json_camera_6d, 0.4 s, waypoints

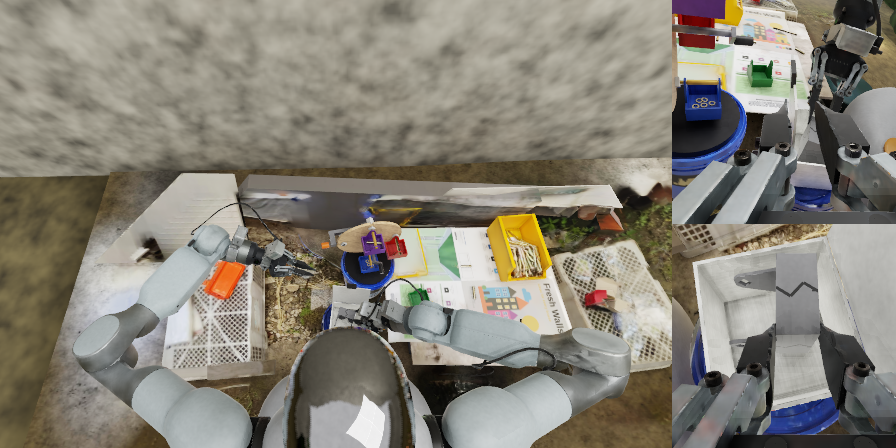R 58 293 1153, -60 15 79, 33 -85 41, 26. L -73 141 1068, 93 31 20, -12 77 -62, 16. Camera 1267, -2 -44 -90
{"right": {"position": [0.058, 0.293, 1.153], "rotation": [-0.732, -0.504, -0.458, 0.327, -0.850, 0.412], "gripper": 0.026}, "left": {"position": [-0.073, 0.141, 1.068], "rotation": [0.352, -0.552, -0.756, -0.125, 0.773, -0.622], "gripper": 0.016}}

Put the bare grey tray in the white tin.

{"right": {"position": [0.058, 0.299, 1.166], "rotation": [-0.731, -0.508, -0.456, 0.338, -0.849, 0.406], "gripper": 0.016}, "left": {"position": [-0.072, 0.142, 1.068], "rotation": [0.353, -0.551, -0.756, -0.125, 0.773, -0.622], "gripper": 0.017}}
